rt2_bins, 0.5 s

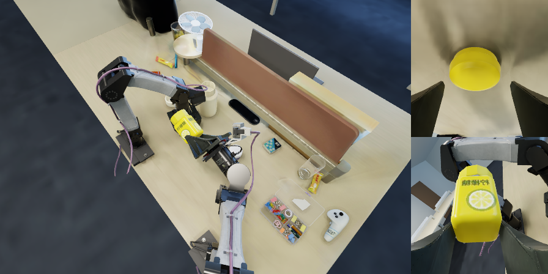R 146 11 324, 0 97 25, 69 18 -70, 54. L 229 205 40, -1 0 -100, 97 -24 -1, 87. Camera -23 -273 877, 30 41 -86, 79 -61 -1

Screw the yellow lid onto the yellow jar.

0 128 128 128 128 128 128 219 128 128 118 127 127 128 1
